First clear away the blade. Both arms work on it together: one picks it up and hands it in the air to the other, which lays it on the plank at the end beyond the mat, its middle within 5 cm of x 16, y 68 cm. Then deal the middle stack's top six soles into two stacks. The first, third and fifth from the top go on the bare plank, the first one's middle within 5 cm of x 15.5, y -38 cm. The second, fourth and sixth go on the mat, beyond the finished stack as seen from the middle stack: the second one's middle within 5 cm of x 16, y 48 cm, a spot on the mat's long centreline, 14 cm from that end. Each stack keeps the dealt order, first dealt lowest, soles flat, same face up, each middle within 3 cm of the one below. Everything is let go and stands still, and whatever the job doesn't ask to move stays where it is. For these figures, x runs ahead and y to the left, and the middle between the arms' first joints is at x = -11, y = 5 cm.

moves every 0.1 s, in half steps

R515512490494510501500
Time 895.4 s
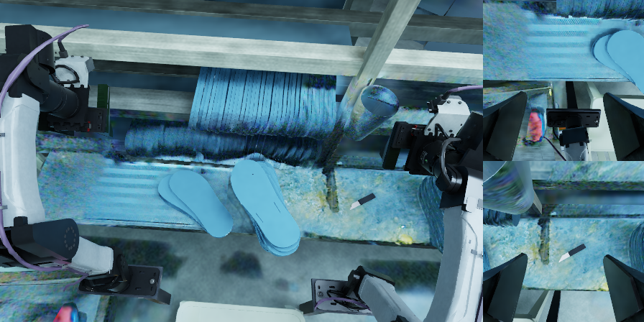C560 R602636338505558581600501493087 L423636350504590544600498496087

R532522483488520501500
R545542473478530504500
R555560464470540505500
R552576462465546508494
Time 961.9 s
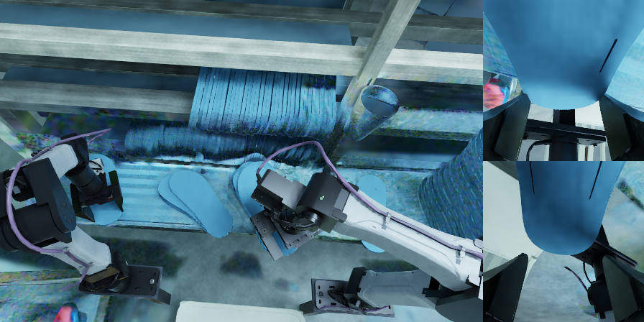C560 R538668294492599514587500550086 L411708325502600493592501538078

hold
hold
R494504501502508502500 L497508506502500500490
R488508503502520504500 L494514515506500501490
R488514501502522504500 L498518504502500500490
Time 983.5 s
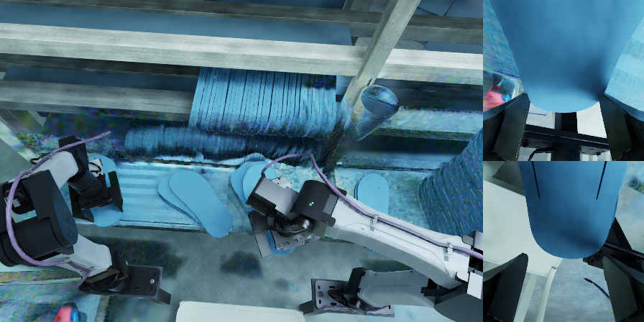C560 R534674295492598517595502530086 L410708325499600501593501537083

R501520508500502498500 L502502498498498500509
R505524508498496496500
R509524507497494494500 L511486475491498495500
R511522507497494494500 L519472456485498494500
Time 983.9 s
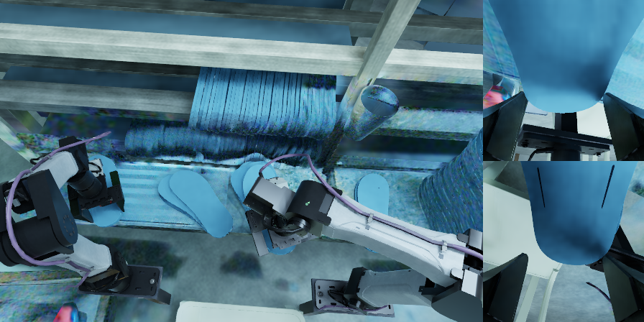C560 R533675296492598517595503531086 L411708325499600500593501537087

R513518507497496494500 L526462441479500492500
R515516505495496494500 L524460443481500492500
R515516505495496494500 L513460470494500497500
R515514505495496494500 L504464496502498500500
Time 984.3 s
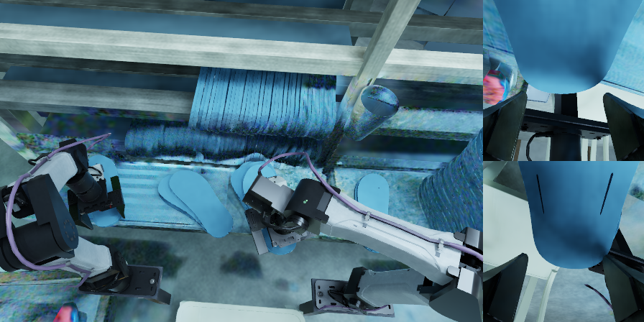C560 R533676297492598517595502531086 L413705319502600493593501537087

R513514505495498494500 L497466510508498503500
R513512505495498494500 L492466519511500505500
R510510503496498496500 L490464523513500505500
R511510505496498496500 L491464525513498507500
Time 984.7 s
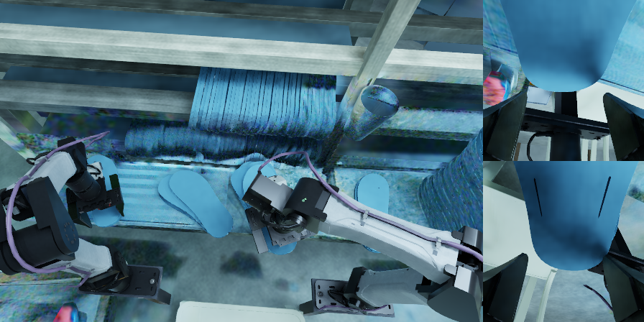C560 R533677298493598517595501531086 L412704320501600495593501537087

R511510505496496496500 L492468523513500505500
R509510507496498496500 L494470519511498505500
R507510511 L494472517508500503500
R505508512496500496500 L495474515508500503500
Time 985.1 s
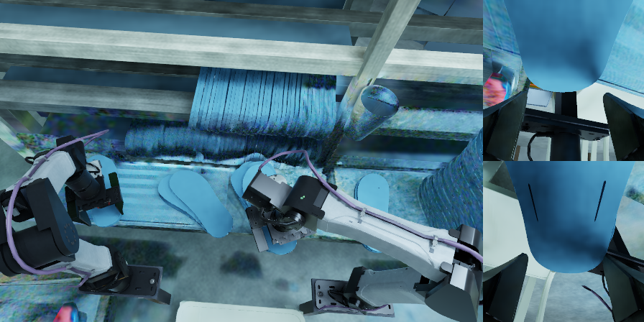C560 R534677299495599516595500530086 L412703321501600497593501537087

R503504510 L495474515508500503500
R503500506 L495474513508498503500
R502498504 L495474513508498503500
R502498504 L497478508506498503500
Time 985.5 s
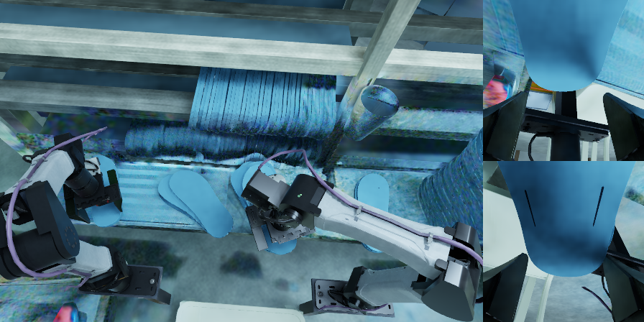C560 R534678299496599516595499530086 L411701323499600500593501537087

R502498504 L500486502
R502498504 L502496496
L504500496
hold
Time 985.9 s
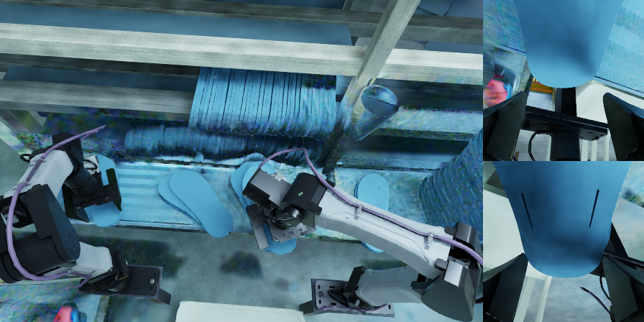C560 R534678300496599516595499530086 L411700323499600500593501537087

hold
R498498498
R498498496
R498498496
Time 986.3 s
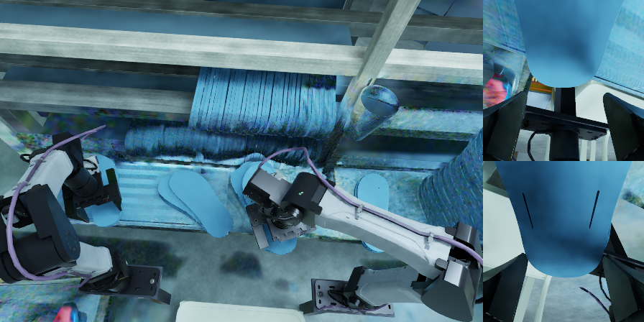C560 R534678300495599516595499531086 L412700323499600500593501538087

hold
hold
hold
hold
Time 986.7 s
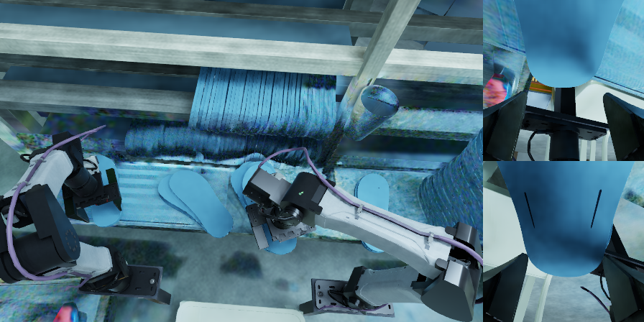C560 R534678300495599515595500531086 L412700323499600500593501538087

R500500500500502500460
R500500500500502500460
R500500500500502500460
R500500500502502500460
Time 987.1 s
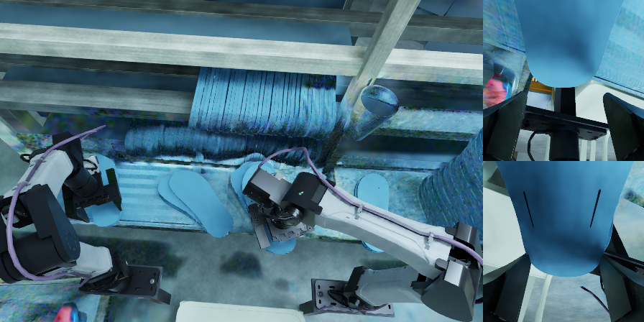C560 R534678300495599515595500531078 L412700323499600500593501538087

R500500500502502500460
R504480500 L520494496
R508460501 L539486490
R538458498500506500490 L564478481502500500500
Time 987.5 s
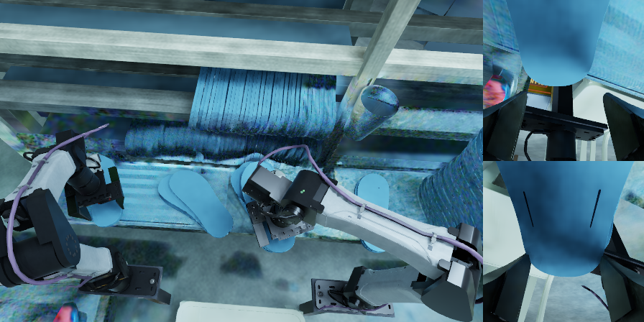C560 R533675301493598517595502531078 L415698324498600503593501537087

R573470490498510496490 L579476468
R595486482497512492490 L578484460494494499500
R606494475495508492490 L580486453492490499500
R610504472493506491490 L580488453490488499500
